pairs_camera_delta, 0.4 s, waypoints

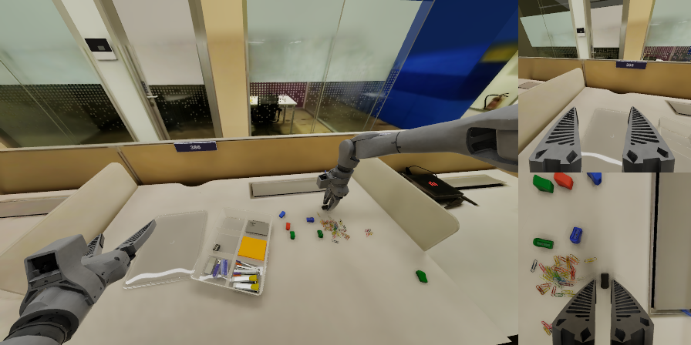R 357 172 755, 1 78 62, -8 -62 78, 35. L -384 171 425, -33 -22 92, 93 -22 28, 119. Base. Camera 631, 0 -78 -62

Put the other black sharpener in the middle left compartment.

R: position x=+0 y=+6 z=+5 grip=-28 | L: position x=+1 y=+0 z=+0 rotation rx=+0.0 ry=+0.4 rz=+0.5 grip=+1 | base forward=+0 left=+0 turn_left=-0.1
